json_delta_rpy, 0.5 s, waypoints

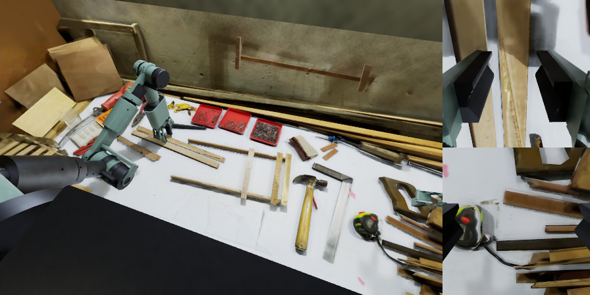R 493 -460 159, 24 0 -97, -5 -100 -2, 75. L 577 451 24, 1 -2 -100, 100 -9 1, 33. Base. Head 20 54. Camera 103 21 744, 55 20 -81, 33 -94 -1

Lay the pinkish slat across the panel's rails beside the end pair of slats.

{"right": {"position": {"x": -0.3, "y": -0.1, "z": -0.2}}, "left": {"position": {"x": -3.1, "y": 2.7, "z": 19.0}, "rotation": {"roll": 0.3, "pitch": 0.2, "yaw": -0.8}, "grip": 0.46}, "head": {"pan": -0.1, "tilt": 0.0}}
